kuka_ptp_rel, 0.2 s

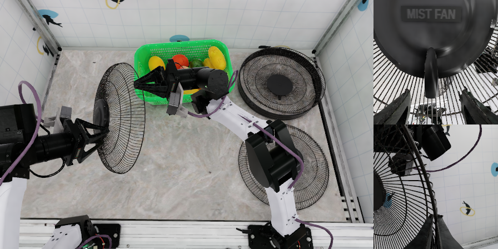R joints 36 127 98 76 -69 -45, 341 114 348, -31 92 25, 10 -23 97, 3. L joints 8 60 68 -68 47 -42, 233 216 271, 45 -67 -59, 38 -46 80, 47. Camera -1 -5 857, 42 0 -91, 1 -100 0

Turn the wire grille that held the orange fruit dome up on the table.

R: GRIP(0.0)
L: PTP_REL {A1 -0.17, A2 -0.16, A3 -0.46, A4 0.71, A5 -0.16, A6 -0.40}
L: GRIP(48.5)
